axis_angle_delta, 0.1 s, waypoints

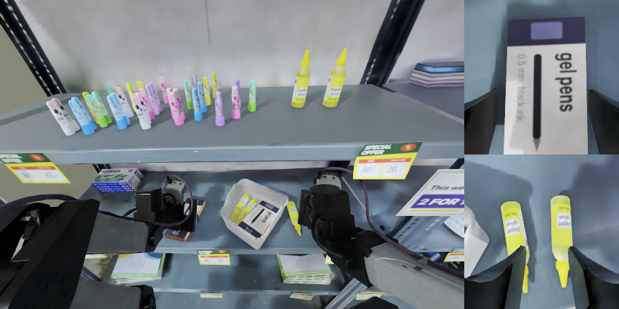R 284 -204 88, 89 -18 -43, -18 -98 3, 44. L 304 218 23, 82 -22 -53, -24 -97 4, 86. Camera -84 10 557, 82 7 -57, 6 -100 -3

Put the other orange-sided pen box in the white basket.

right position: 0.5 0.4 -0.2; rotation: 0.22 -0.25 0.94 5.0; gripper: 4.4
left position: 0.0 0.0 0.0; rotation: -0.28 0.61 -0.74 0.4; gripper: 8.7
